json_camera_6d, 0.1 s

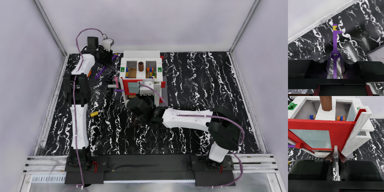R 13 -9 912, 2 -70 72, 100 -3 -6, 10. L -226 -220 1176, 38 -17 91, 86 43 -27, 30. Camera 959, -1 -52 -86
{"right": {"position": [0.013, -0.009, 0.912], "rotation": [-0.058, -0.716, -0.695, 0.998, -0.025, -0.058], "gripper": 0.010}, "left": {"position": [-0.226, -0.220, 1.176], "rotation": [0.343, -0.886, -0.313, 0.860, 0.430, -0.275], "gripper": 0.030}}

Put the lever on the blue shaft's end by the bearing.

{"right": {"position": [0.013, -0.009, 0.912], "rotation": [-0.058, -0.716, -0.695, 0.998, -0.025, -0.058], "gripper": 0.000}, "left": {"position": [-0.226, -0.217, 1.183], "rotation": [0.342, -0.888, -0.307, 0.860, 0.427, -0.277], "gripper": 0.000}}
